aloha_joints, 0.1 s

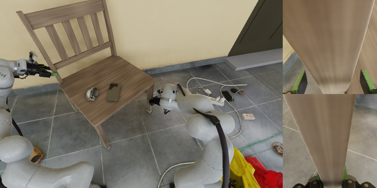R joints -17 23 32 -116 111 160 -137, 686 -116 187, 63 59 -51, 67 -74 -3, 30. L joints -103 -63 86 -58 18 98 60, 680 583 511, 52 -66 -55, -77 -64 4, 88. Camera -103 10 1146, 66 -4 -75, -3 -100 2
[-1.791, -1.100, 1.499, -1.012, 0.314, 1.717, 1.055, 1.00, -0.299, 0.410, 0.553, -2.022, 1.931, 2.795, -2.388, 0.34]

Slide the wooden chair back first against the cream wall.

[-1.700, -1.041, 1.452, -1.002, 0.305, 1.624, 1.008, 1.00, -0.299, 0.410, 0.553, -2.022, 1.931, 2.795, -2.388, 0.00]
